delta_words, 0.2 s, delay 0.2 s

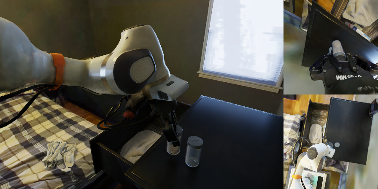R 105 354 413, 35 94 -3, 16 -2 99, 45. Camera 438, 0 44 90, 100 1 0

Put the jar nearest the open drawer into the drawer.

R right 1 up 13 tipnear 1 tipleft 1 close 41
